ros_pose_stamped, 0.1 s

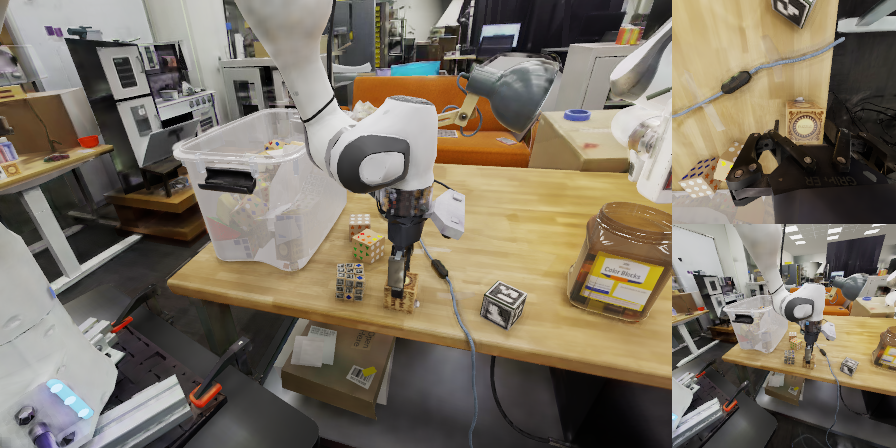R 488 -257 49, 0 0 -100, -96 -27 0, 80. Camera -1 -468 486, 70 52 -49, 57 -82 -5
pose: {position: {x: 0.4881, y: -0.2569, z: 0.0486}, orientation: {x: 0.797, y: -0.604, z: 0.000, w: 0.003}}
gripper: {position: 0.0795}

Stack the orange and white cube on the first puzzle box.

pose: {position: {x: 0.4883, y: -0.2551, z: 0.0847}, orientation: {x: 0.797, y: -0.604, z: -0.004, w: -0.001}}
